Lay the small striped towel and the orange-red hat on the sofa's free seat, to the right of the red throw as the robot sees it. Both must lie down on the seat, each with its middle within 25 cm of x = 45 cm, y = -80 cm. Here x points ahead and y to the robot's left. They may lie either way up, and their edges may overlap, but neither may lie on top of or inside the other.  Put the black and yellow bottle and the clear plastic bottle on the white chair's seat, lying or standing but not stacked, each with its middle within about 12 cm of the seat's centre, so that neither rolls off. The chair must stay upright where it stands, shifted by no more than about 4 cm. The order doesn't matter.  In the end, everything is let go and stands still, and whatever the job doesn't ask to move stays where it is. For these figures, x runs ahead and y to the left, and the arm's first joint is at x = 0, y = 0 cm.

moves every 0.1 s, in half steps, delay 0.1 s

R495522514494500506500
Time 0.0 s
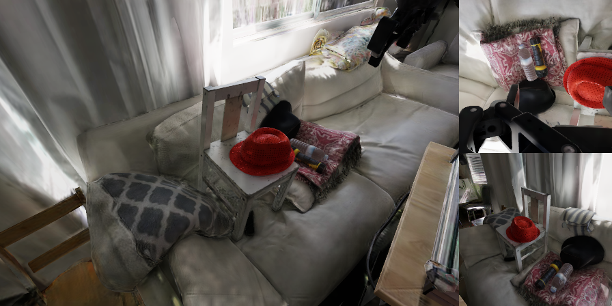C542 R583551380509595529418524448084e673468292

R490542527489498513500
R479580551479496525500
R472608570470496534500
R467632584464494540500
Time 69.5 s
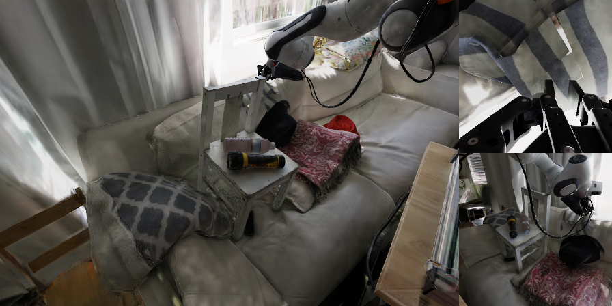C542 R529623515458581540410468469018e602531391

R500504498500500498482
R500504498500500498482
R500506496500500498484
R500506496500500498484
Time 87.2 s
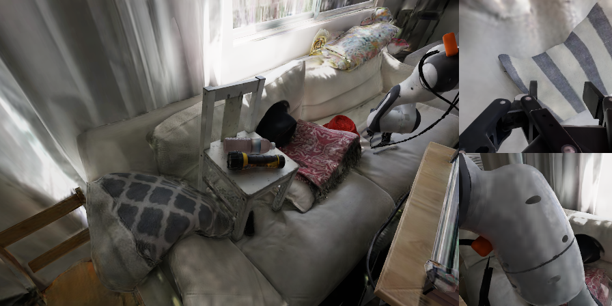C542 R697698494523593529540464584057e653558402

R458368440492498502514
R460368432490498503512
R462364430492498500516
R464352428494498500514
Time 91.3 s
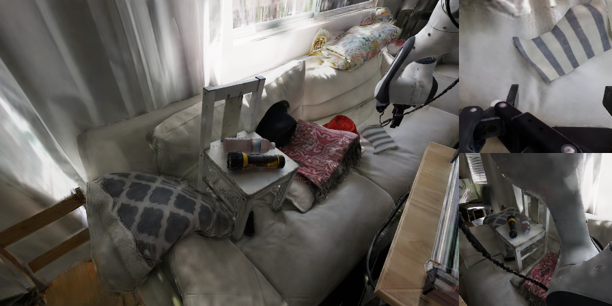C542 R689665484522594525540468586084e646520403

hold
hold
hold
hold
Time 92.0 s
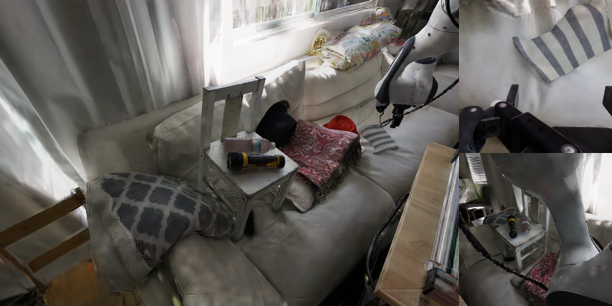C542 R689665484522594525540468586084e646520403

done
